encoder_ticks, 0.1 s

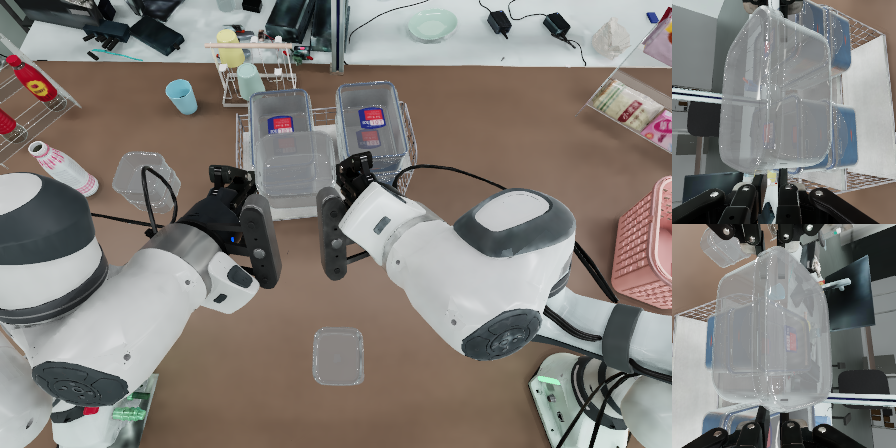R joints 30 -20 32 -135 -66 155 13, 308 -1 414, 77 41 -49, 52 6 85, 13. L joints -39 -42 -26 -153 53 147 -9, 290 140 416, 84 -21 -50, -52 -8 -85, 14. Camera 1 4 909, 40 1 -91, 1 -100 0
2392,1819,2417,511,1299,3814,2194,13,1609,1571,1747,302,2646,3718,1944,14

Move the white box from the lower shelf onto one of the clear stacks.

2361,1910,2408,595,1258,3839,2177,12,1664,1614,1793,324,2709,3795,1959,13
